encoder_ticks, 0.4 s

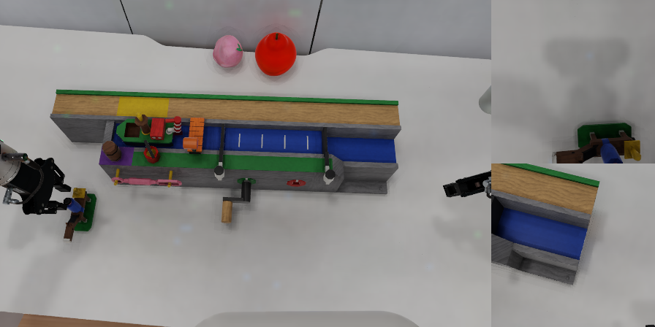R joints 54 46 -149 -105 86 53 33, 342 -275 170, 20 7 -98, 34 -94 0, 39. L joints -24 -68 112 76 99 77 80, 305 357 105, 1 -16 -99, 100 1 1, 26. Camera 112 40 771, 38 2 -93, 6 -100 0
2662,2576,350,857,3022,2655,2429,39,1774,1273,3325,2914,3179,2927,2957,26

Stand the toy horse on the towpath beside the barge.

2662,2576,350,857,3022,2655,2429,40,1775,1222,3352,2865,3212,2886,2976,25
